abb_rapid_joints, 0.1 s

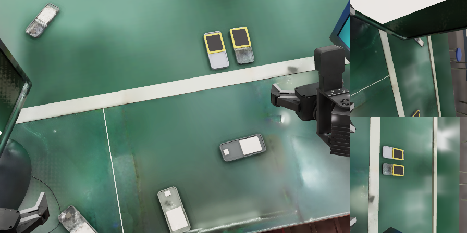R joints -10 -55 19 -122 -88 42 -50, 488 -267 246, 75 2 -66, 3 -100 0, 106. L joints 22 9 25 -151 -12 69 -50, 363 332 272, 79 -22 -57, -28 -96 -1, 107. Camera 134 69 1131, 34 -7 -94, -19 -98 0
T_ROB_R: MoveAbsJ [-9.8,-55.1,19.0,-122.0,-87.7,41.6,-49.9], vmax, fine, tool0;
T_ROB_R: g_MoveTo 106.0;
T_ROB_L: MoveAbsJ [22.2,9.5,25.1,-151.3,-12.1,69.3,-50.2], vmax, fine, tool0;
T_ROB_L: g_MoveTo 106.6;

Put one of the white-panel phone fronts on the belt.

T_ROB_R: MoveAbsJ [-7.1,-58.3,15.7,-125.1,-90.7,41.1,-50.9], vmax, fine, tool0;
T_ROB_R: g_MoveTo 106.6;
